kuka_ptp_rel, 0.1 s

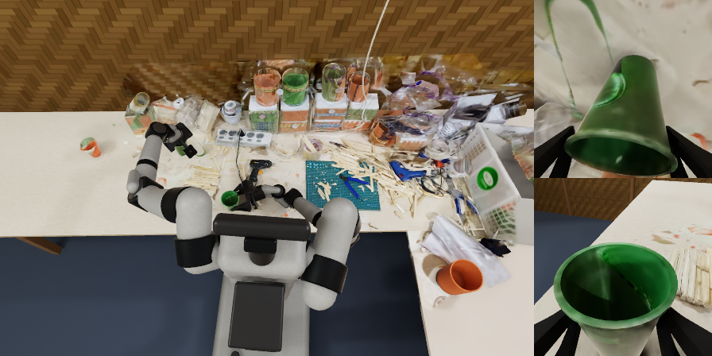R joints -8 18 -47 -76 6 -22 -65, 301 147 49, -33 93 -17, 94 34 1, 57. L joints -30 43 -19 -66 -72 -38 -49, 558 398 79, 33 13 -93, -71 69 -15, 68. Camera -199 -22 1207, 47 3 -88, 6 -100 0

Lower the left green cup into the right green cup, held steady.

R: PTP_REL {A1 0.02, A2 -0.05, A3 -0.03, A4 0.04, A5 -0.02, A6 -0.03, A7 -0.05}
R: GRIP(52.1)
L: PTP_REL {A1 0.23, A2 3.97, A3 -1.41, A4 -4.94, A5 2.95, A6 -0.84, A7 -0.41}
L: GRIP(63.9)
